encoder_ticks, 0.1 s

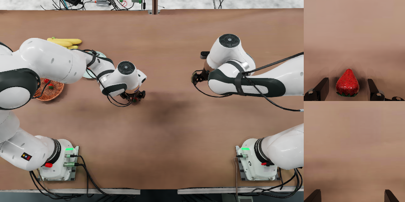R joints 26 -10 13 -148 4 140 37, 334 -250 152, 0 -1 -100, 1 -100 1, 89. L joints -28 21 -22 -136 18 154 -68, 301 129 20, 0 0 -100, 2 -100 0, 60. Camera -81 16 1024, 35 1 -94, 0 -100 -1
2349,1938,2193,361,2093,3636,2466,89,1728,2287,1794,498,2255,3803,1275,60

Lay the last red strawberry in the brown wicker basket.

2349,1938,2193,361,2093,3636,2466,89,1728,2287,1794,497,2255,3803,1275,20
